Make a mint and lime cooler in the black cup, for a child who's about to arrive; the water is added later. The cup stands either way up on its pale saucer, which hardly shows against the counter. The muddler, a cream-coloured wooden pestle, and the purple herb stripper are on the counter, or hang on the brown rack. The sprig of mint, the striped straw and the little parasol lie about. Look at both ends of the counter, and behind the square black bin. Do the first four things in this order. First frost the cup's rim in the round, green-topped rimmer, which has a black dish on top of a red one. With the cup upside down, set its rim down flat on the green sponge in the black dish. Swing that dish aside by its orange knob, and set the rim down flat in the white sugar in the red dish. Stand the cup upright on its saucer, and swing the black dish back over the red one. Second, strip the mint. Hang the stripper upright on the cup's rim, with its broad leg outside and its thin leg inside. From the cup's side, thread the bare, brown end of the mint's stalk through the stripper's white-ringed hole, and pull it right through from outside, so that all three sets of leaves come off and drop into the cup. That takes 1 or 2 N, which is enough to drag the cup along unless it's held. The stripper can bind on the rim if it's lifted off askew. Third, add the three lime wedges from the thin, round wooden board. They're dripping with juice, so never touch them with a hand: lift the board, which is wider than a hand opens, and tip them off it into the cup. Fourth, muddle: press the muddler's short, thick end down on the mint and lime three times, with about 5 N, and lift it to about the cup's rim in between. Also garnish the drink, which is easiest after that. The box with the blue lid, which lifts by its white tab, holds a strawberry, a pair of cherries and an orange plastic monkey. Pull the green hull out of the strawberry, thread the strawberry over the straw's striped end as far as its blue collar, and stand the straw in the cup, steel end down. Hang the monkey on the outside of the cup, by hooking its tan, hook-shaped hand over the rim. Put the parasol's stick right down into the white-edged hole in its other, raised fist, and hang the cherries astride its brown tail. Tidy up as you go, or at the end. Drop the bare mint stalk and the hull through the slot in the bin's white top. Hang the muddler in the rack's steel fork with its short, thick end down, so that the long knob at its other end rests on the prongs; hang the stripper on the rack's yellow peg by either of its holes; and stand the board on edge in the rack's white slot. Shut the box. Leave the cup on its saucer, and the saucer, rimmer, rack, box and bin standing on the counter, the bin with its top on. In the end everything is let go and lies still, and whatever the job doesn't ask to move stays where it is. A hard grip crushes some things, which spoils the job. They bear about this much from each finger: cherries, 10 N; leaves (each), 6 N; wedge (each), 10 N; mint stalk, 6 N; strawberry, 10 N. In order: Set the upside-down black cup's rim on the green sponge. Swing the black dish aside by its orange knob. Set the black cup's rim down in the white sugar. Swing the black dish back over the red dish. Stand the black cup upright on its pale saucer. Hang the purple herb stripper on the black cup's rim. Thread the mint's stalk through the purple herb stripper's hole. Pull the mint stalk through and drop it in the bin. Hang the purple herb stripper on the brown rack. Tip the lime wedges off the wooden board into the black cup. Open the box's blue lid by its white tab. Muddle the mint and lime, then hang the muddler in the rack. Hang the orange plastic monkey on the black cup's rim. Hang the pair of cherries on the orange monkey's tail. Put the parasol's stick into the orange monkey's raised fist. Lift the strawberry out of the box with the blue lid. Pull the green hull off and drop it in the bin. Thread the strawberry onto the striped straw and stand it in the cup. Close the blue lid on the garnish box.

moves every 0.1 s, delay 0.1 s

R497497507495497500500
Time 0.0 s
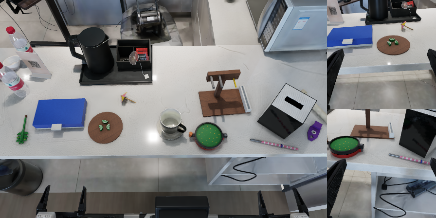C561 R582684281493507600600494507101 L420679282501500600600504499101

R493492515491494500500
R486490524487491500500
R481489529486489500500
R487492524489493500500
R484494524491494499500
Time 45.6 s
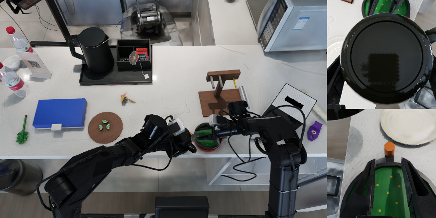C561 R529715339410544500503506600032 L513694328570562536544502410084

R523493483501505501500 L530505515499499502490
R527493476501506501500 L536503518
R519495485501505500500 L525504511
R515496481501505500500 L525507510499500502490
R515496477501505501500 L528508511499499503490
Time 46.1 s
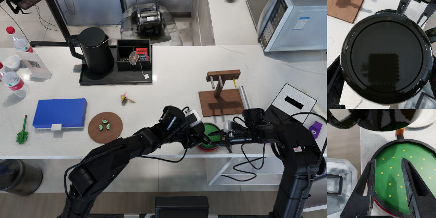C561 R539712332411544508511504599032 L525694335568564536545502411084

R517497475500505501500 L532505511
R514497480501505501500 L527507508
R508498488501503500500 L515508504
R505498489501502500500 L512507503499500502490
R505498490 L512506502
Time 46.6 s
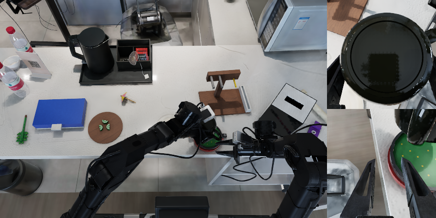C561 R545712323411543514518504598032 L536696339567565536546502411084

R505499489501502500500 L515503502
R504499491501502501500 L512505501
R503499492500502501500 L510505501
R504499493 L508504501
R503498493501502500500 L509503500
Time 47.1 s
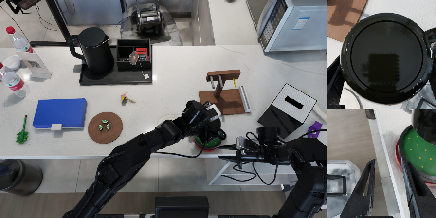C561 R547711318411543517520504598032 L541697341566566536546503411084

R503498493 L509503500
R502498495 L507503500500500501490
R502499498 L504503500
L502502499
hold
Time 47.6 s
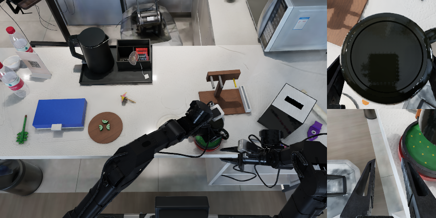C561 R548711316412543518522504597032 L543698341565566536546503411084

hold
R489503509500499500481
R478507519499497499481
R479508516500496499490
R479507518501496500500
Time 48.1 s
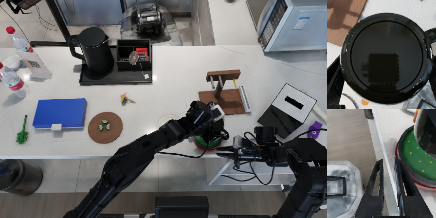C561 R545712319412544517522505598014 L543698341565566536546503411084

R476507523500496500500
R479505518501497499500
R488502508 L502499498
R493499501502498501500 L507496493500502498490
R494498501502497501500 L508496493500502498490
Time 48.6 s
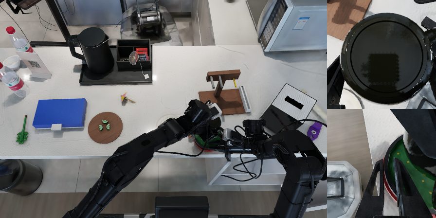C561 R538715327412546515520507598013 L541699343563568538549504413084

R494497501502497501500 L508496493500502498490
R494497501502498501500 L508496493500502498490
R494497501502498501500 L508496493500503498490
R494498501503498501500 L508496493500503498490
R494498501503498501500 L507496493500502498490
